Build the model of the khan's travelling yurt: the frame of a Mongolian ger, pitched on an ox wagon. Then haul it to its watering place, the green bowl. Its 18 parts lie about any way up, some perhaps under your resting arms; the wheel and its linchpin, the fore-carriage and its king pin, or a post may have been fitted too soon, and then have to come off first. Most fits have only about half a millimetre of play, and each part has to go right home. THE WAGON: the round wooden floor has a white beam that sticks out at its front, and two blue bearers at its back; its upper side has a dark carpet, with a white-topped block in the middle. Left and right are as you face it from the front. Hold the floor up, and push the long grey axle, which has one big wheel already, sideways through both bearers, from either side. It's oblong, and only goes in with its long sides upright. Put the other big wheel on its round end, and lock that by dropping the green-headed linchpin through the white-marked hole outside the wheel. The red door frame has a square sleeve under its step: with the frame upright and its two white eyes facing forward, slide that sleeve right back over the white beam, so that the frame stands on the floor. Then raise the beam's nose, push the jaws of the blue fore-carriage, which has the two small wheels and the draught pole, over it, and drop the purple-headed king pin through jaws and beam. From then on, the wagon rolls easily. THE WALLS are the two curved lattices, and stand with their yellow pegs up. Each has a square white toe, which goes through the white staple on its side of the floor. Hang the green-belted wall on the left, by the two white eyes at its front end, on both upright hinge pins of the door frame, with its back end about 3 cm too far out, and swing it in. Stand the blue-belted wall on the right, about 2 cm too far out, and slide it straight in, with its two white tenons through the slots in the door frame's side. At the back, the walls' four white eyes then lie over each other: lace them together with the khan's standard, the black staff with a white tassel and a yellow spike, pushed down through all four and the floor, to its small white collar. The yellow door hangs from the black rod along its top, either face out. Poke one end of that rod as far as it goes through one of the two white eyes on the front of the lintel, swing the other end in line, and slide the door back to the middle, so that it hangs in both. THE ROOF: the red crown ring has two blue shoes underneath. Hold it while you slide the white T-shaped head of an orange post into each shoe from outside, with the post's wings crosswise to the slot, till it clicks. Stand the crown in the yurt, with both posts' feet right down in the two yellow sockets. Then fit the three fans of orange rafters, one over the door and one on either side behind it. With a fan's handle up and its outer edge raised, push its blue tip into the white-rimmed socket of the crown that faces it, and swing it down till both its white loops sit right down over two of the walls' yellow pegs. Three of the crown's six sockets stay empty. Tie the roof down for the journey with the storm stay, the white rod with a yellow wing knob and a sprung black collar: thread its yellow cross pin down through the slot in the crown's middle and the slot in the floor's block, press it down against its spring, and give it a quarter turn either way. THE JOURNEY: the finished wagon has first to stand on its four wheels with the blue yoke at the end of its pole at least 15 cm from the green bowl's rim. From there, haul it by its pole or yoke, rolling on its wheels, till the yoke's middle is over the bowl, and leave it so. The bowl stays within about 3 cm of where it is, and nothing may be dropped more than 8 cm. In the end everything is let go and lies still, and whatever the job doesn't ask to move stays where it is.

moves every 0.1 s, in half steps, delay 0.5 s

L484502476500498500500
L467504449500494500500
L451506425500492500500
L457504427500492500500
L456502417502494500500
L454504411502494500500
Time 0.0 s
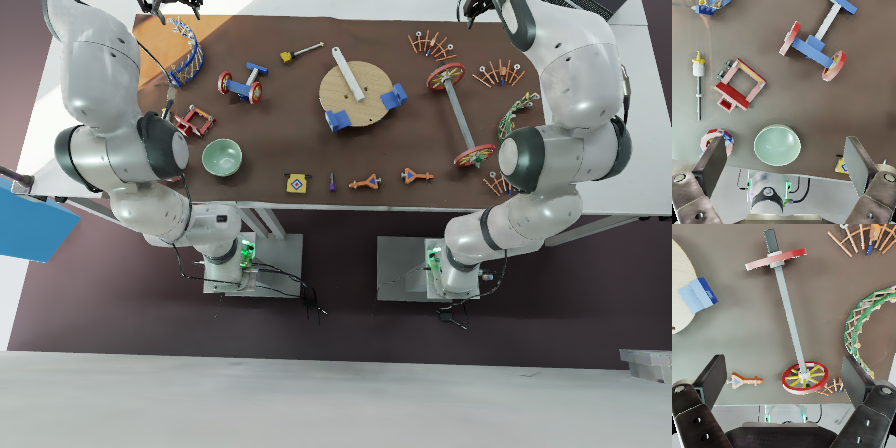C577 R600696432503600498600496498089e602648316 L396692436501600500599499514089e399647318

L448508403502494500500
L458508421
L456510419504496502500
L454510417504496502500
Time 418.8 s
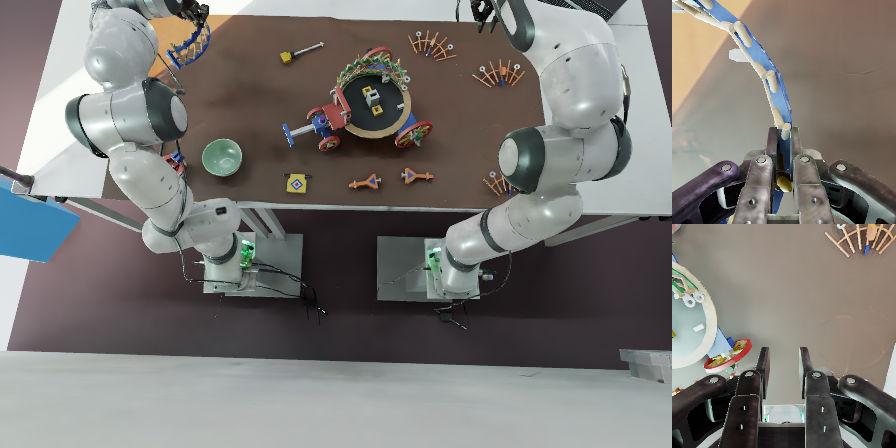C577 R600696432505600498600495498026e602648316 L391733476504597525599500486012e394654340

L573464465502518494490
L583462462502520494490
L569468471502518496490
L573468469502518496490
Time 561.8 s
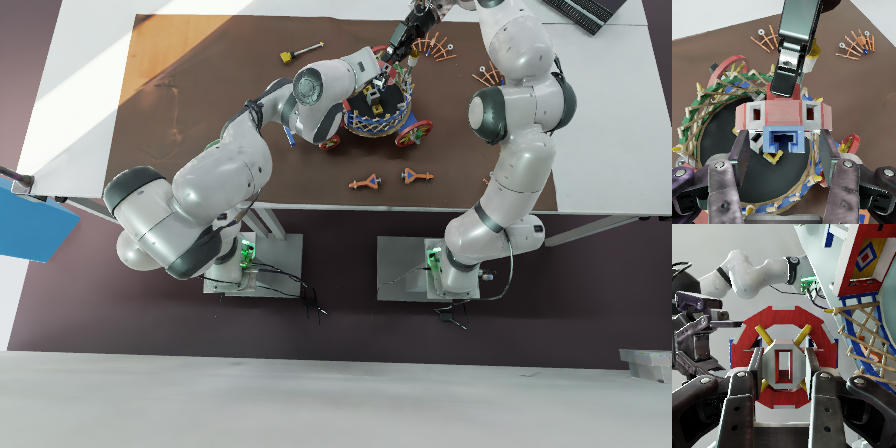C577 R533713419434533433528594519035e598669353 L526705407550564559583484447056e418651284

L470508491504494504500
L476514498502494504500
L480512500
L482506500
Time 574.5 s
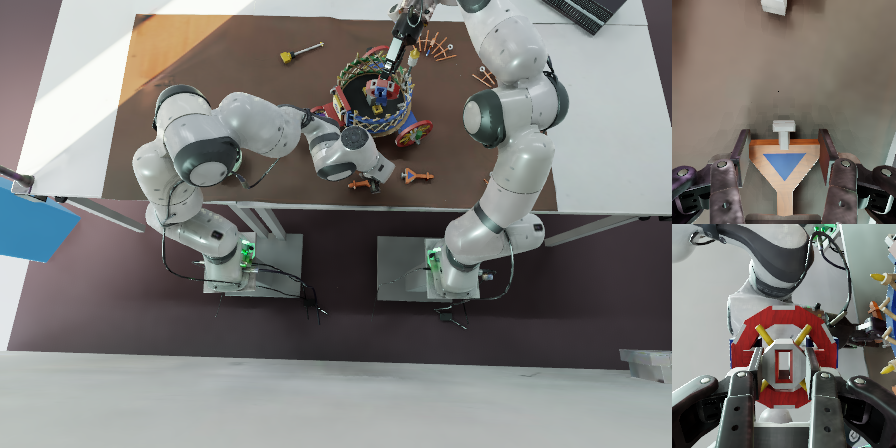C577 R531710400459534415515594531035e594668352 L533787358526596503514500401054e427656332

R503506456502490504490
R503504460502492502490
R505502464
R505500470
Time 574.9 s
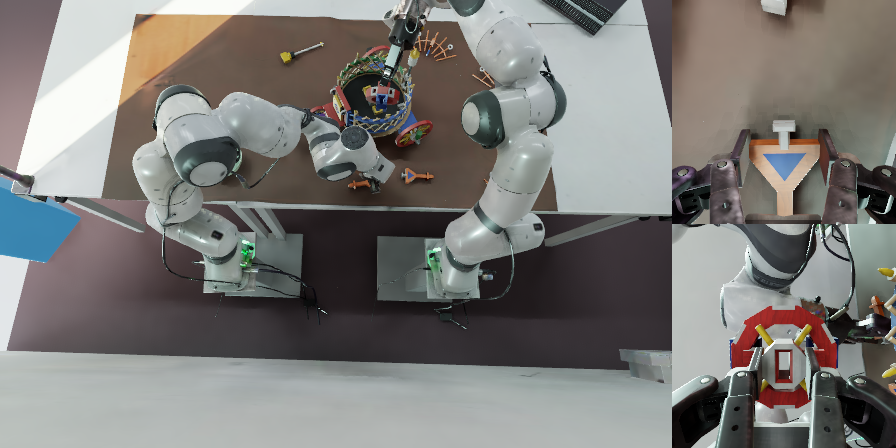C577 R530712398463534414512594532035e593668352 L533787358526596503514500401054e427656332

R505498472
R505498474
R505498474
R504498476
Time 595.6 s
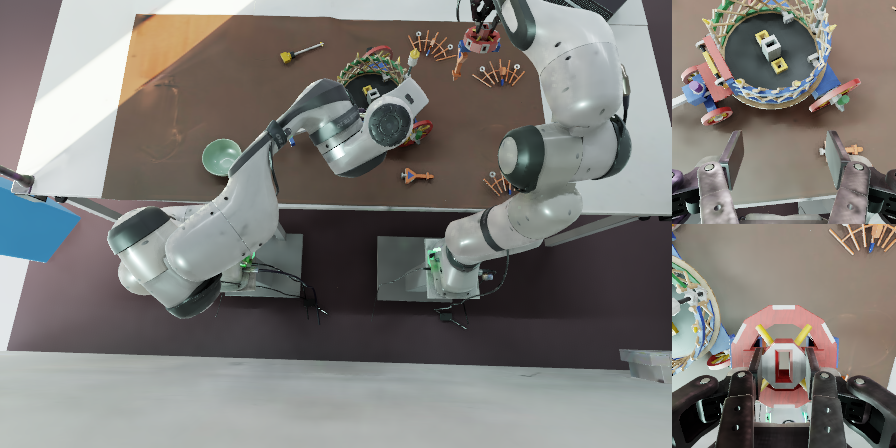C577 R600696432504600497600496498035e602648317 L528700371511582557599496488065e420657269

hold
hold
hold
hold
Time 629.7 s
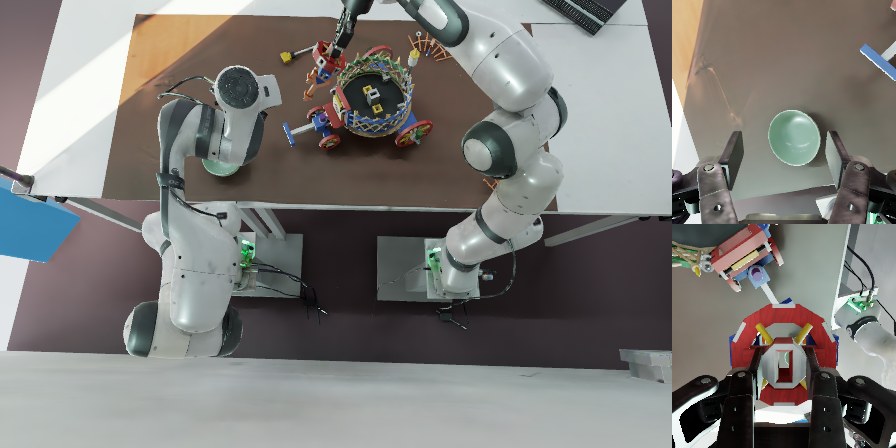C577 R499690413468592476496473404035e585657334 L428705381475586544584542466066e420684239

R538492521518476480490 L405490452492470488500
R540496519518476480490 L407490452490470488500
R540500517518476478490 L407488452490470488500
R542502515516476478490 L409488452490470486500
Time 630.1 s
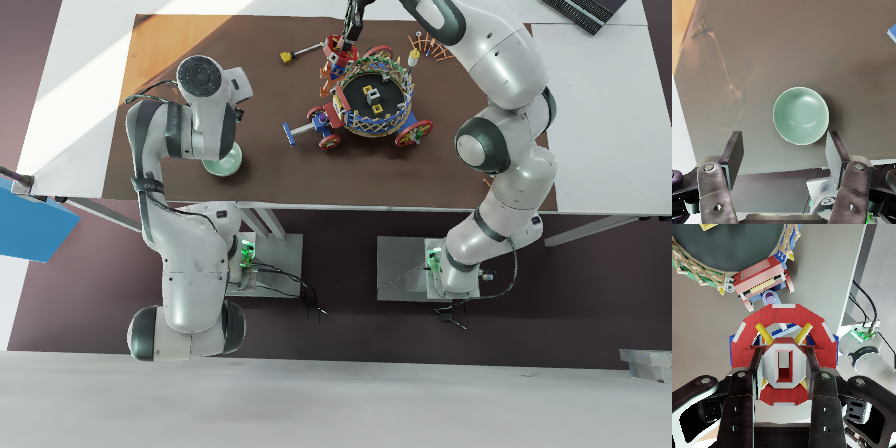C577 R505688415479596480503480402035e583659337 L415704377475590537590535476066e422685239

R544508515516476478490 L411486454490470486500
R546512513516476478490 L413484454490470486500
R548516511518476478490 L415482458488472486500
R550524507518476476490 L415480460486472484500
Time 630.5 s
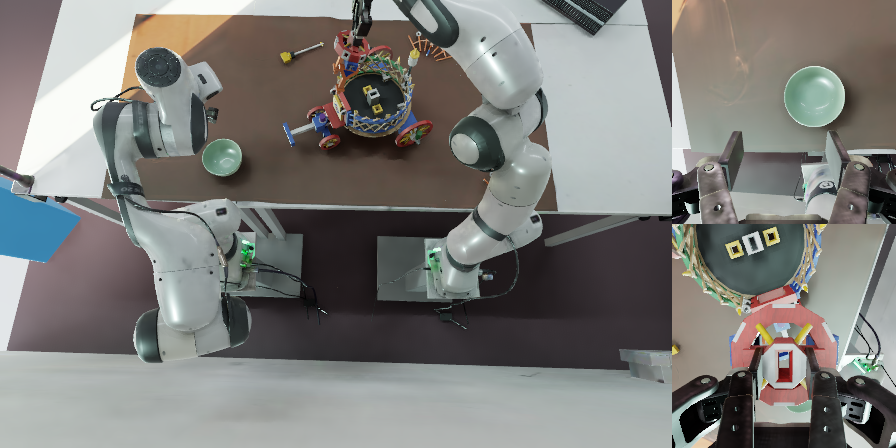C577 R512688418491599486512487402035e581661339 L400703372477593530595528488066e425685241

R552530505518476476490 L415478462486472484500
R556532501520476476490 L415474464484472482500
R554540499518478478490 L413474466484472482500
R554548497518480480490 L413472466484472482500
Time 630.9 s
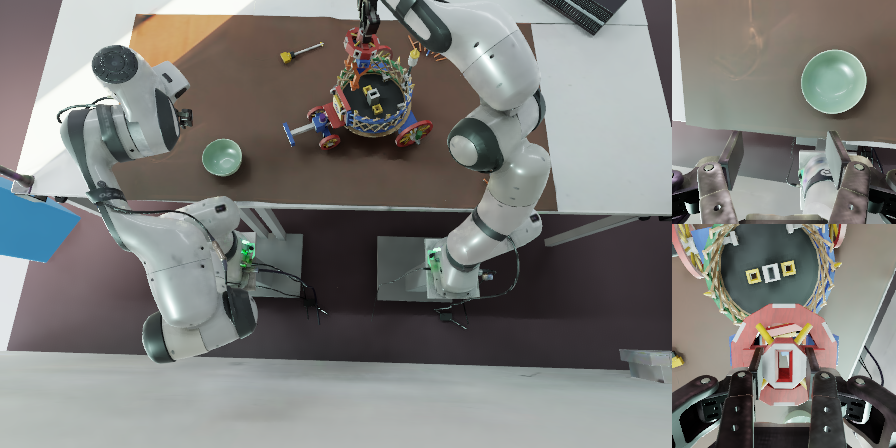C577 R518690422502600492521492403035e580660338 L386704366479595524598521502066e428683243

R554552495516480480490 L413472466486472482500
R544540491512486484490 L413472464486472482500
R534522487510490490490 L413472464486472482500
R524506486508494494490 L419472466486474482500
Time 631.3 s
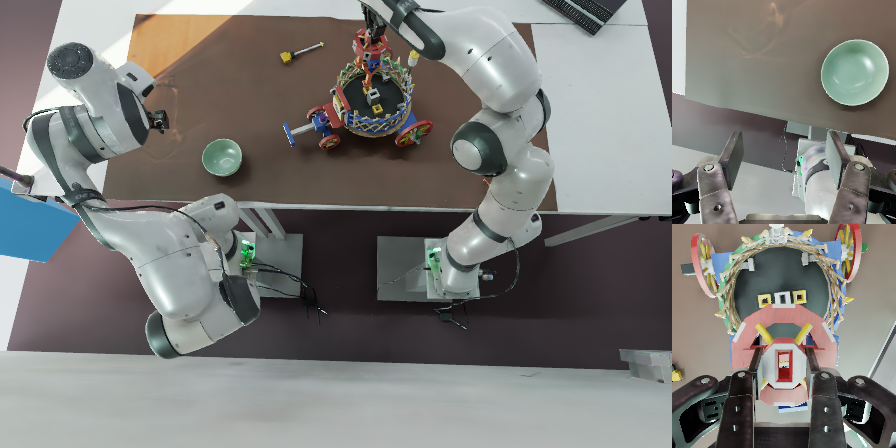C577 R524696425513599501531497405035e582658334 L370703361484597516598513517066e430677249

R520498488508494496490 L440472475488480486500
R518496490506494498490 L450472479488484488500
R516498492506494498490 L458474479490486488500
R514500490504496498490 L462474479490486490500
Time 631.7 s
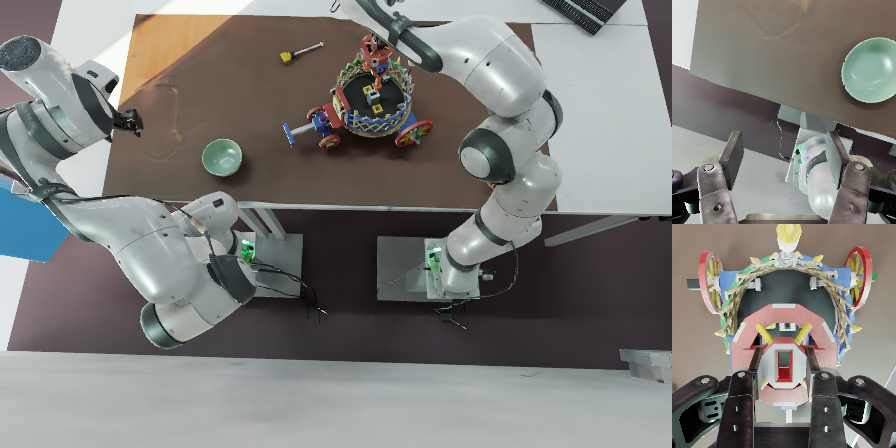C577 R528702426519598505536498407035e583655330 L358702357489599511596507529066e429671255

R512506488 L466474479492488490500
R506512488 L470476481494490492500
R502514494 L476476484494490492500
R498512498 L480476484494492494500
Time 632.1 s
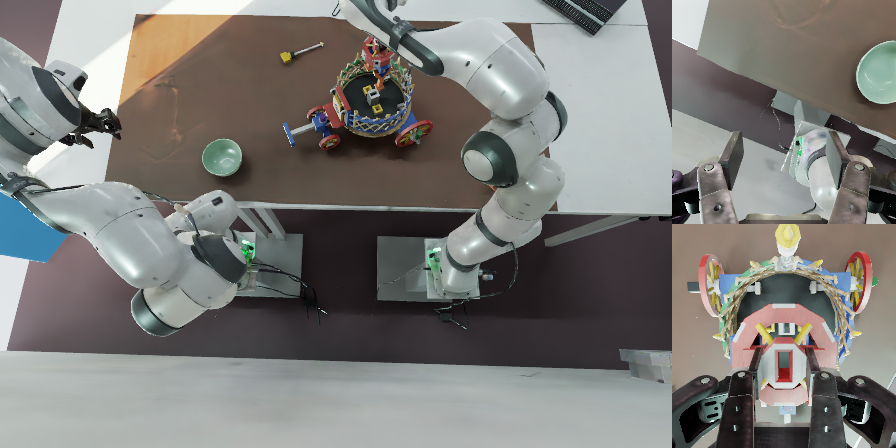C577 R529701426519598507537500407035e584654327 L349702355494600506593503537066e427665262

R498506502 L484476484494492494500
R496500504 L484476484494494494500
R496498504 L484478484494494494500
R496498504 L490478486496496494500
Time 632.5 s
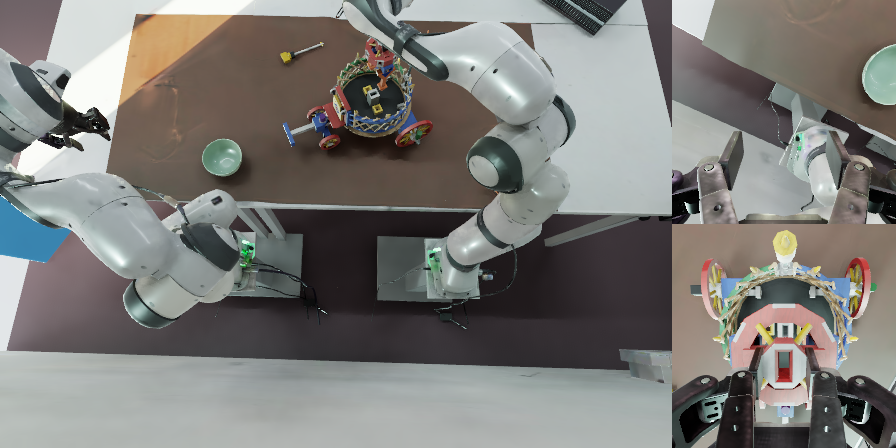C577 R531701424520598509538500408035e586652324 L343701353497600504590501543066e425661266

R496498504 L494480488496496494500
R496498504 L500480490
R496498504 L502480490
R496498504 L502478492
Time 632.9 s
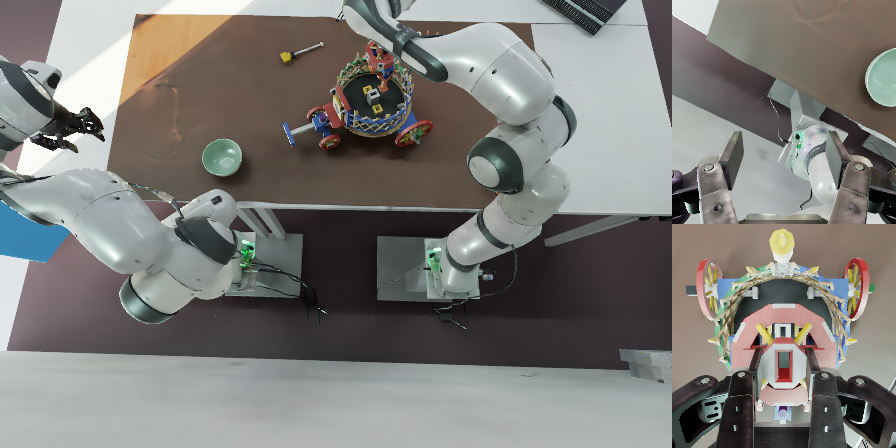C577 R531702424520598508538500408035e586652324 L341701352498600503589501545066e424660267

R496498504 L504478492
R496498504 L502480494
R496498504 L502488498
R498500504 L502496502
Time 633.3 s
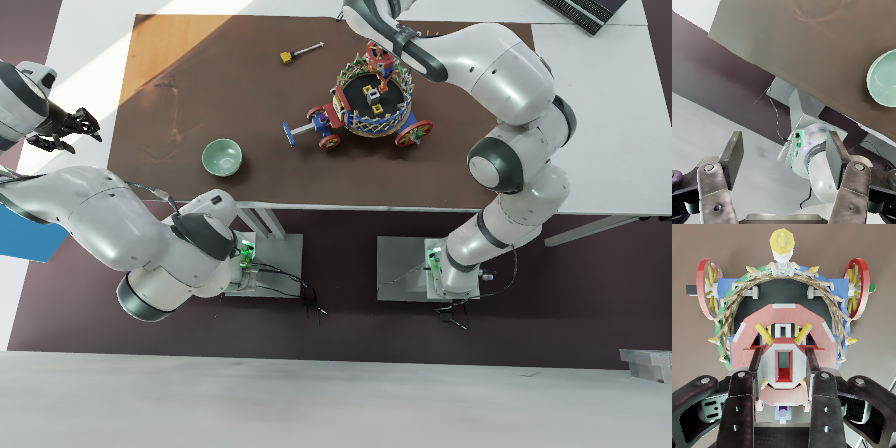C577 R531702424520598508538500408035e586652324 L340701352499600502589500546066e423659268

L504500504
L506502504
L506502504
L506500502
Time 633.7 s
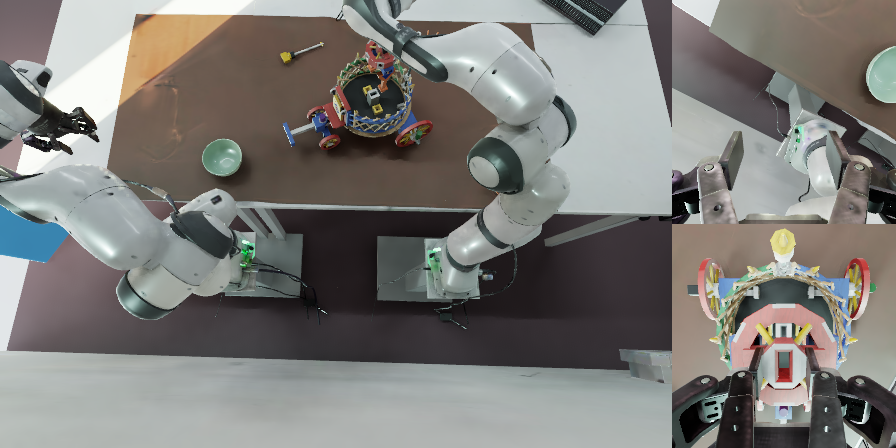C577 R531701424520598509538501408035e586652324 L340698350500600501588500547066e423658269

R500500496 L504500500
R502498494 L502500500
R502498494
R502498496
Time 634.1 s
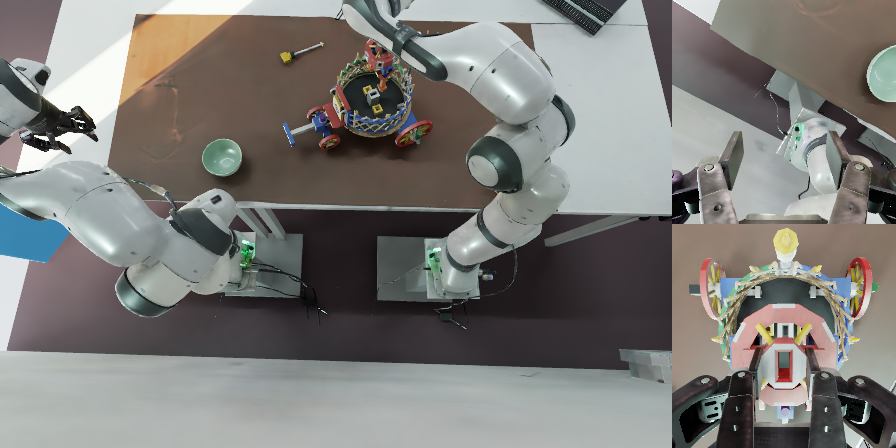C577 R530701425520598509538501408035e586652325 L340698350500600500588500547066e423658270

hold
hold
hold
R500518498
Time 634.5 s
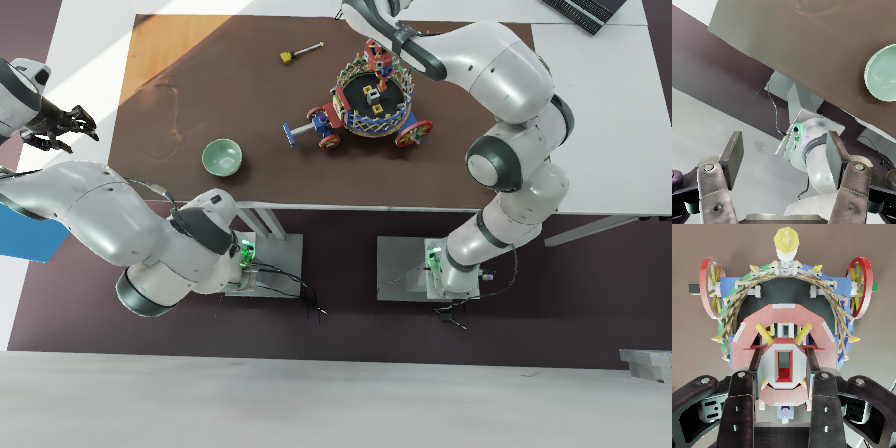C577 R530701425520598508538500408035e585653325 L340698351501600501588499547066e423658270

R500534498
R500550498500500502490
R500564500
R500568500
R500568498
R500564494502502506490
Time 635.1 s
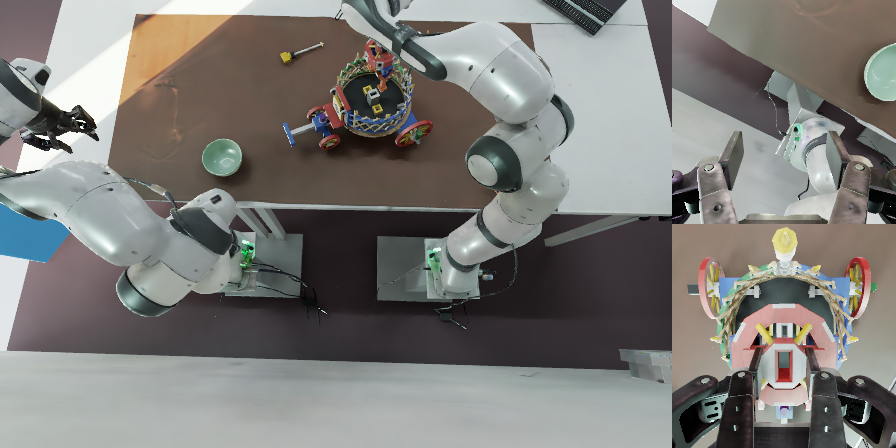C577 R530702425520598508538500408035e585653325 L340698351501600501588499547066e423658270

R502558492502504506490
R502544490502504506490
R504538488502504506490
R502530488504506506490
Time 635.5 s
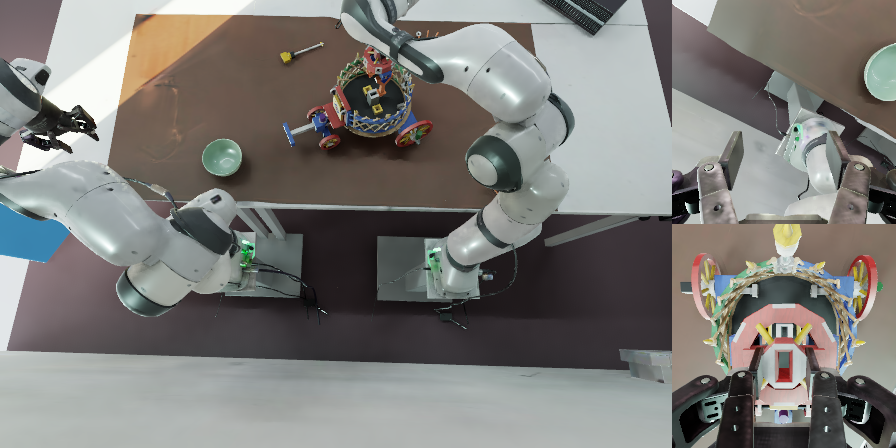C577 R530710425521598507539499408035e585653325 L340698351501600501588499547066e423658270

R502528488504506506490
R502524486504506506490
R504522486502506506490
R504522486502506506490
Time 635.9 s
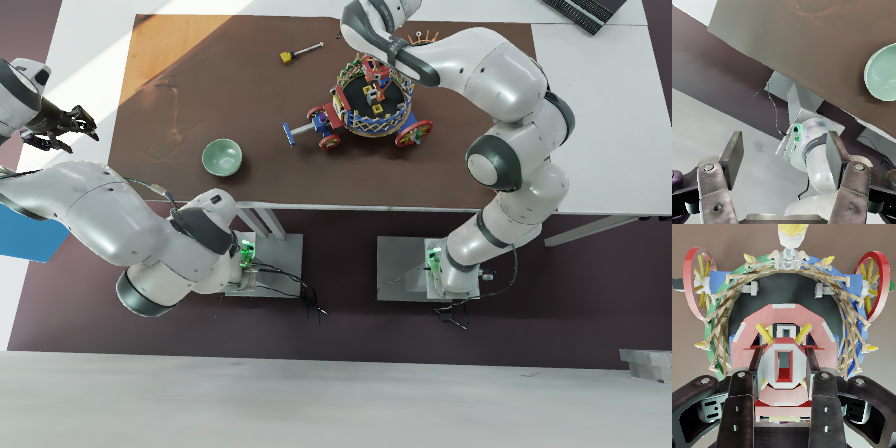C577 R530717426520598507540498409035e586653325 L340698351501600501588499547066e423658270

R504524486504506506490
R504520486504506506490
R504514486504504506490
R506508486502504506490
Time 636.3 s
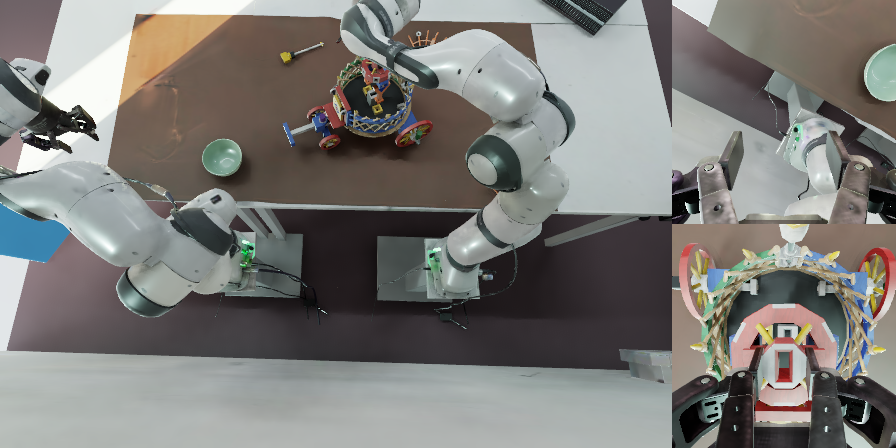C577 R530720426520598507540499408035e586653325 L340698351501600501588499547066e423658270

R506504486502504506490
R506504486502506506490
R506504486502504506490
R504504484502504504490
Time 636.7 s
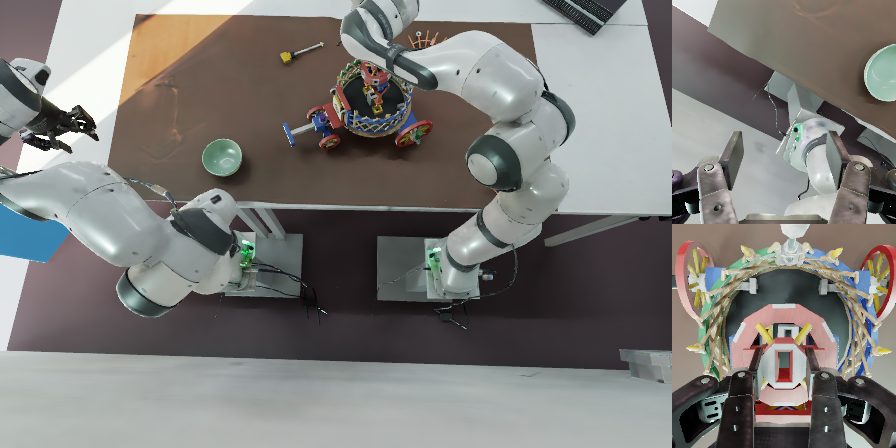C577 R529722426520598508540499408035e586653325 L340698351501600501588499547066e423658270

R504508484
R502508488
R500508494
R498506500
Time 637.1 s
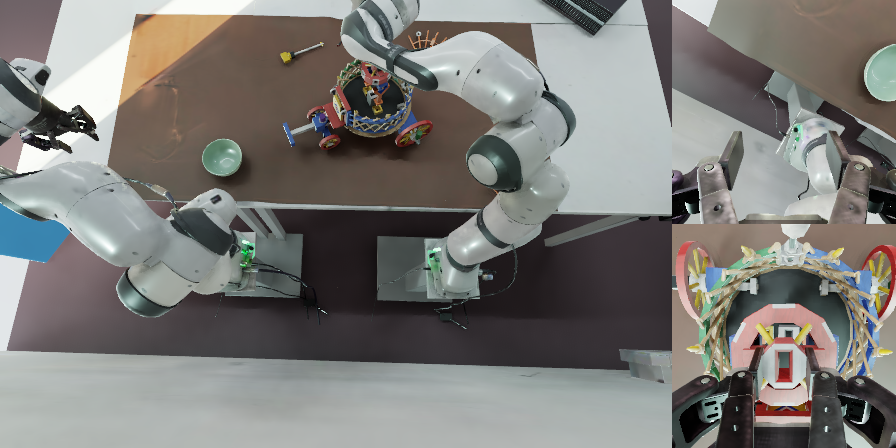C577 R530722426519598509539500408035e586652324 L340698351501600501589499547066e423658270

R496502504
R496500504
R496500504
R496500504
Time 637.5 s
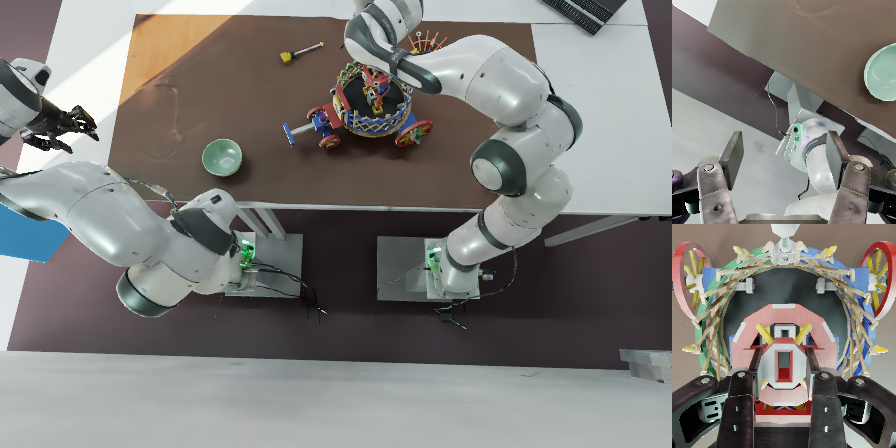C577 R531722424518598509538501408035e587651322 L340698350501600501589499547066e423658270

R496500504
R496500504
R496500504
R496500504
R496500504
R496500504
R498500504
R498502504
R498504502
R500508502
R500510500
R500512500
R500514500
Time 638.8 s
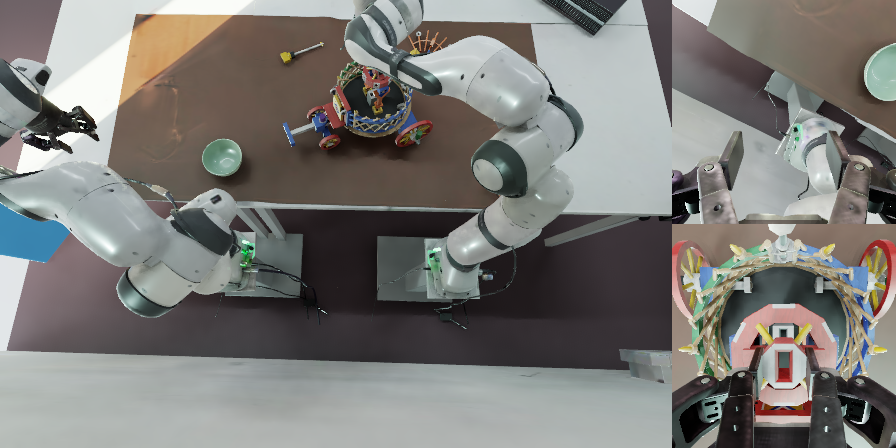C577 R530723424518598509538501408035e587651322 L340698350501600501589499547066e423658270

R502518498
R502520496
R504516496
R504512494
R504510494
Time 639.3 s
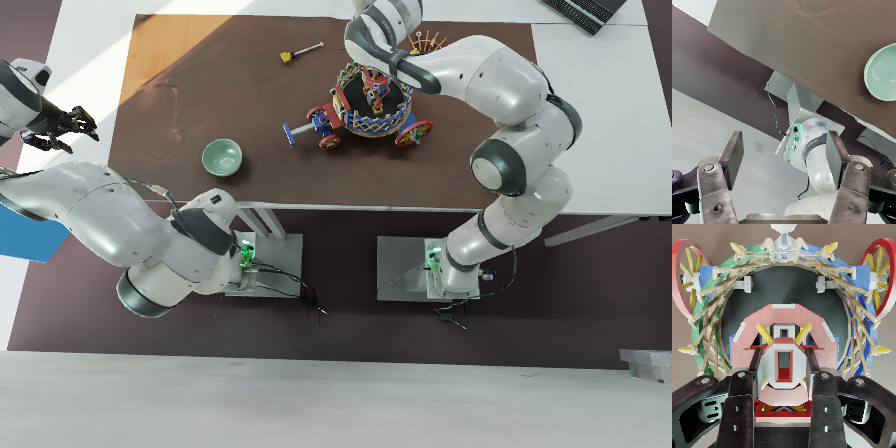C577 R530724425518598508538501408035e587651323 L340698350501600501589499547066e423658270

R504508492
R504508492
R504506492
R506504494
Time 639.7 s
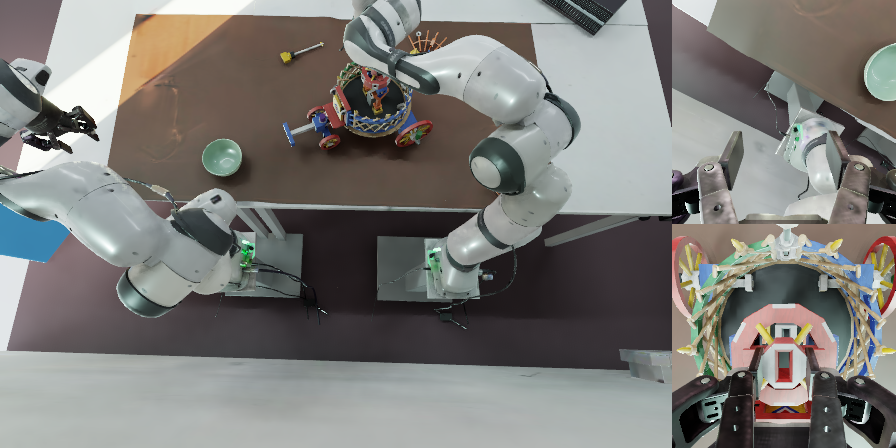C577 R530726425518598508539500408035e587652323 L340698350501600501589499547066e423658270

R506500494
R504496494
R506492496
R506492496
R504492498
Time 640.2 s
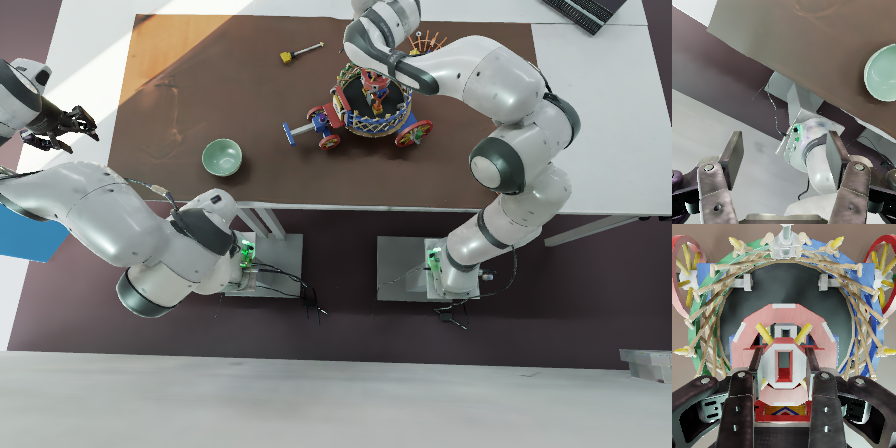C577 R530727425518598508538500408035e587652323 L340698351501600501589499546066e423658270

R504496498
hold
hold
hold
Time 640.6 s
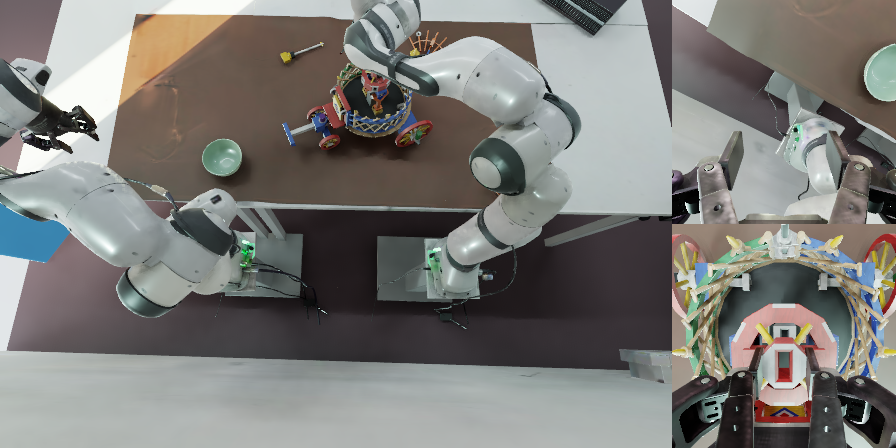C577 R530727424518598508538501408035e587651322 L340698351501600501589499546066e423658270

hold
hold
hold
hold
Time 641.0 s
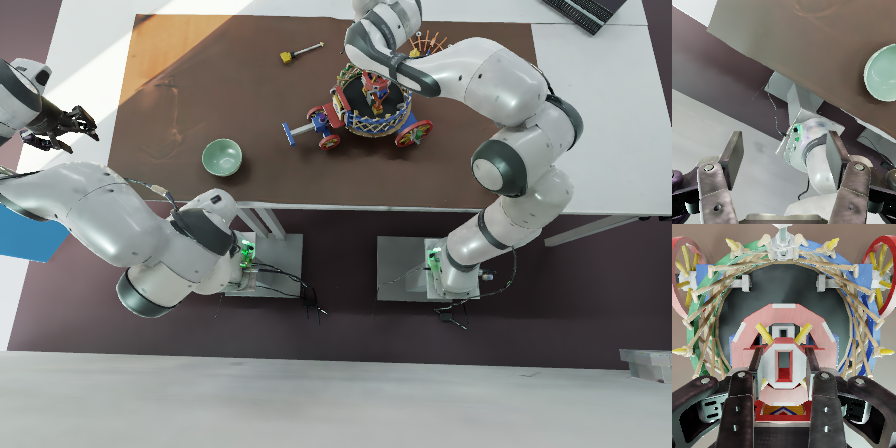C577 R531727424518598508538501408035e587651322 L340698351501600501589499546066e423658270

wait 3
R500504502
R498508504
R498512504
R498514504
R498514504
R498514504
R498510506
R498508506
R496504506
R496504506
R496504506
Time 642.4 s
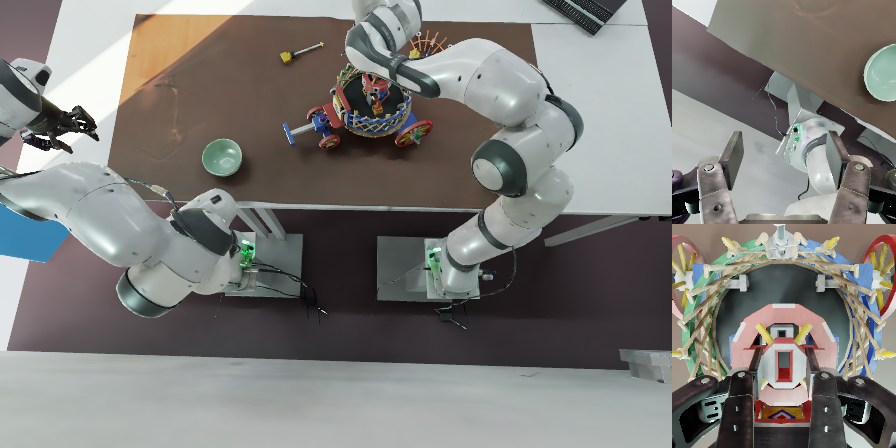C577 R531728424518598508538501408035e587651322 L340698351501600501589499546066e423658270

R496504506
R496504506
R496504504
R498504504
R498504504
R498504502
R498502502
R498502502
R498502502
R498502502
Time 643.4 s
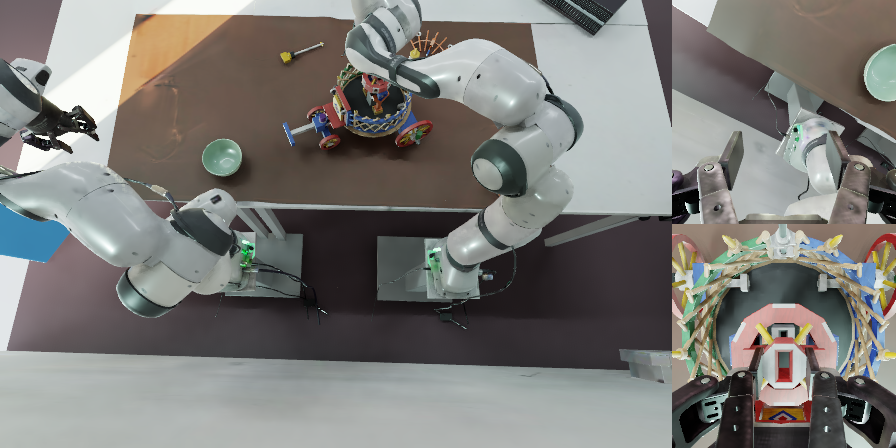C577 R531729424518598509539501408035e587651322 L340698351501600501588499547066e423658270

R498502500
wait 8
R500502500500500500514
hold
R500502500500500500512
R500500500500500500506
R500490500
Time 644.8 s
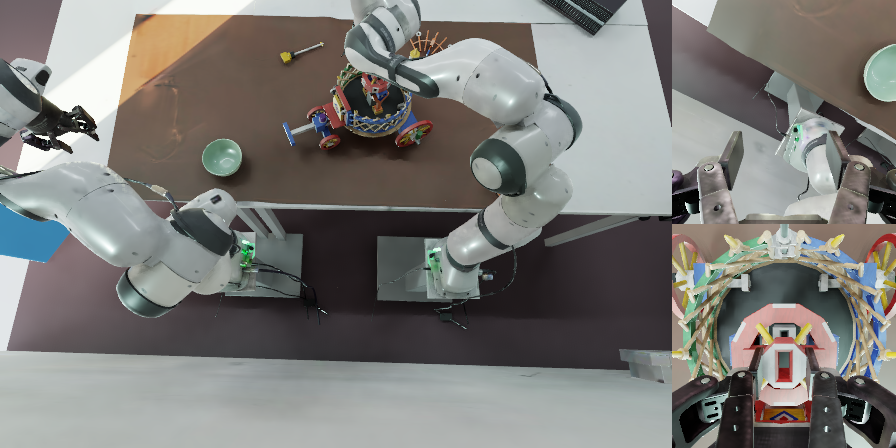C577 R530729424518598509538501408035e587651323 L340698351501600501588499547066e423658270

R502488498
R498464496
R494440494
R488408490
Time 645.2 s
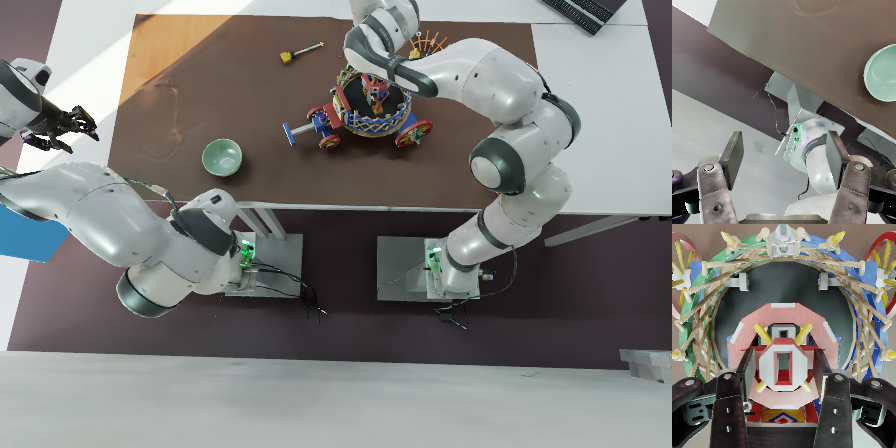C577 R530730425519598508538500408047e587652323 L340698351501600501588499547066e423658270

R484386488
R488408488
R492440490
R498472492
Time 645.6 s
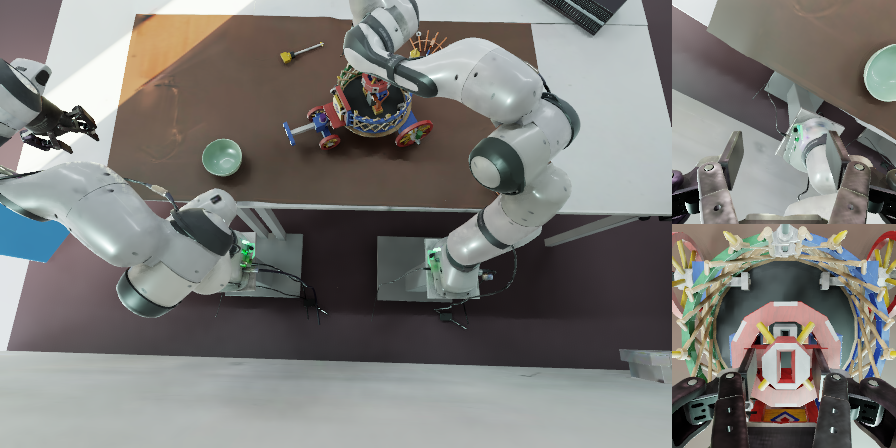C577 R529727425519598508538501408047e586652323 L340698351501600501588499547066e423658270

R502488494
R502490494
R502490494
R500490496
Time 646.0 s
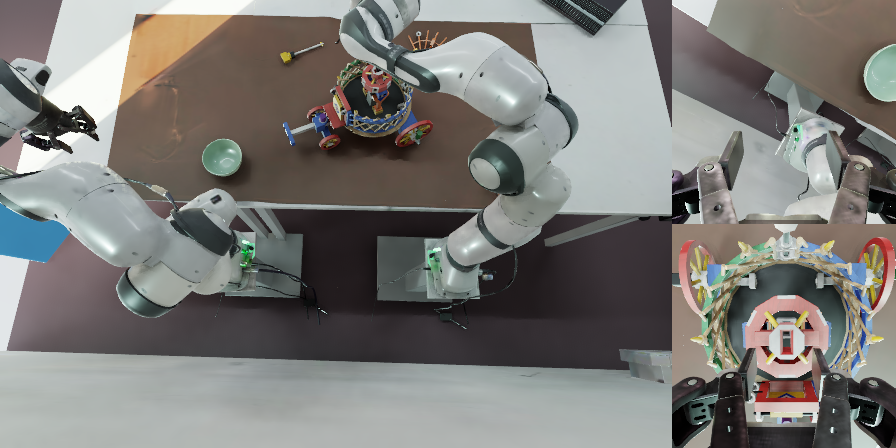C577 R527716424519598509538502407047e586652323 L340698351501600501588499547066e423658270

R500494496
R500496496
R498498496
R498500496
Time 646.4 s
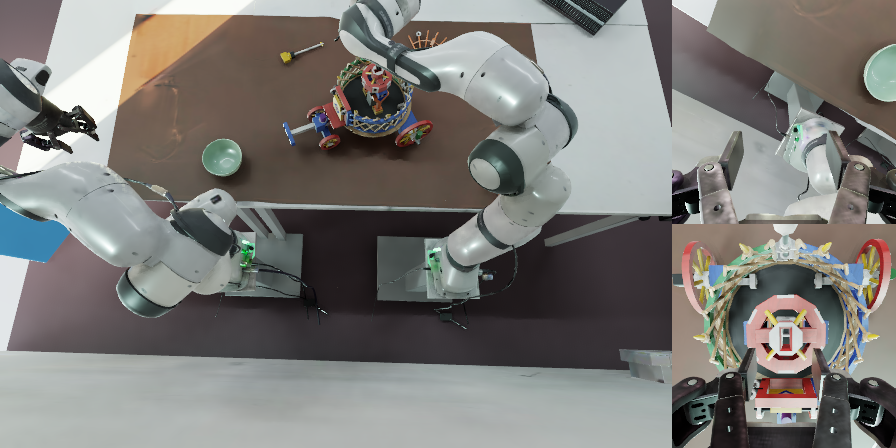C577 R528715424519598509538501407047e586652323 L340698351501600501588499547066e423658270

hold
hold
hold
hold
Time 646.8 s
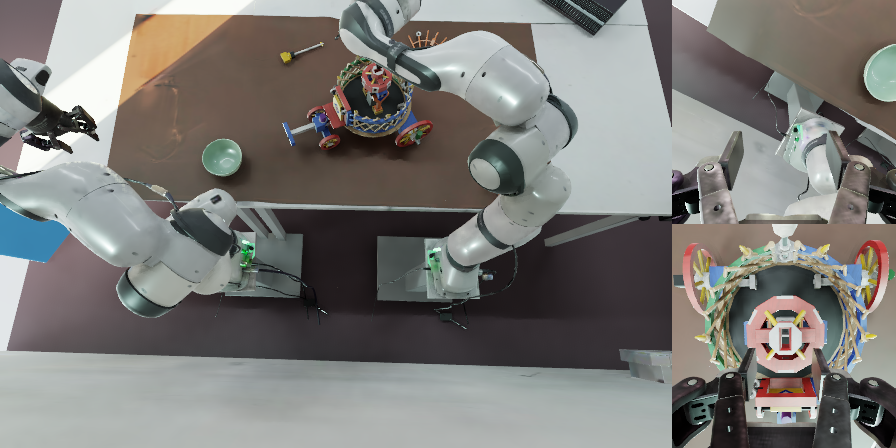C577 R528715424519598509538501407047e586652323 L340698351501600501588499547066e423658270

hold
R530496507500512506500
R560494515504524508500
R574492517506528510500
R588494520508536510500
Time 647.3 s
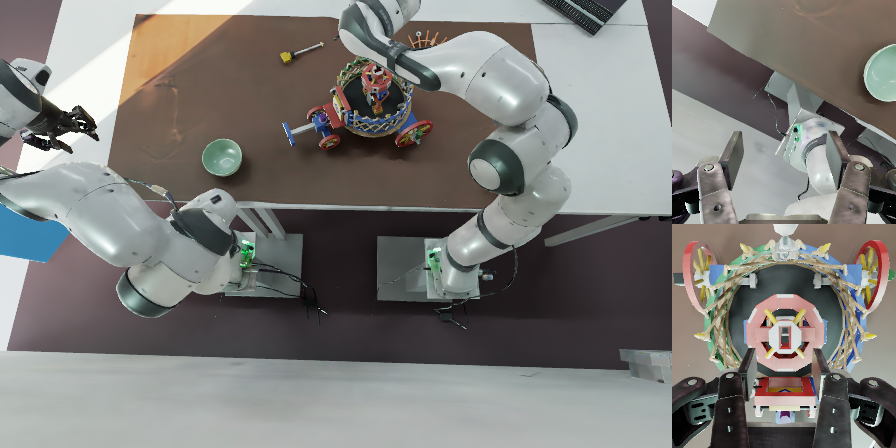C577 R527715423519598509538501408047e587651323 L340698351501600501588499547066e423658270

R590498516510540512500
R578504514510538510500
R580508514512540510500
R584510514512542510500
R576512514512538510500
